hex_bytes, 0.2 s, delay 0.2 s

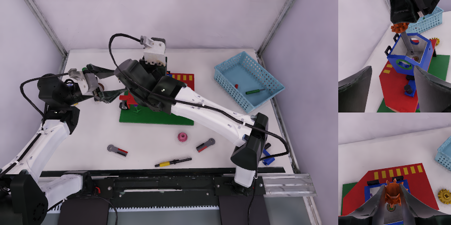R -26 511 443, 19 22 96, 98 -3 -19, 20. L -162 527 400, 92 -8 38, 38 39 -84, 59. Camera 837, 1 88 47, 100 -1 0

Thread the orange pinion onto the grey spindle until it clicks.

7ED8068057E88097F5FFF8008008008008008004D1
